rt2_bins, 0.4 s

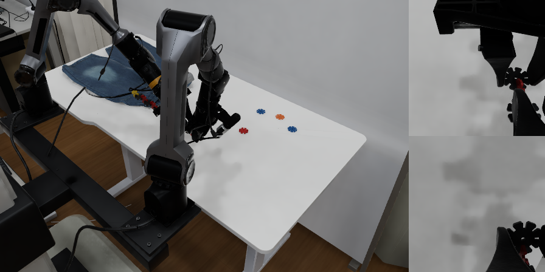R 243 -165 100, -5 20 -98, -100 -9 3, 31. L 239 -117 131, 5 -76 -65, -100 -8 1, 19. Camera -344 -717 794, 56 51 -66, 67 -74 0

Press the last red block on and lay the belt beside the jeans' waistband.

0 128 128 128 128 128 128 255 129 117 122 128 129 129 204
